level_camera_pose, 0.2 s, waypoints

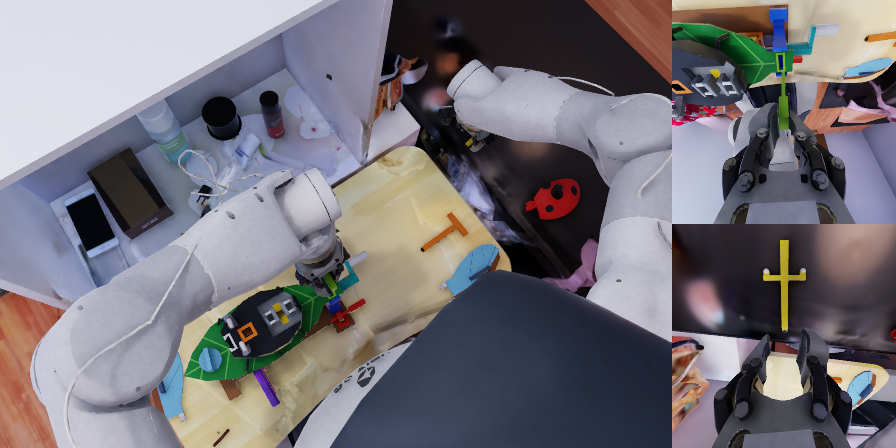R 299 1099 548, 19 97 17, 68 0 -73, 37. L -12 933 191, 16 97 -19, 85 -4 52, 11. Camera 1150, 0 95 30, 100 0 0
R575775387519597517568500427037 L497733298516597481585496552011

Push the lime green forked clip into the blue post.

R575775387519597517568500427036 L496735299514597480585499552000
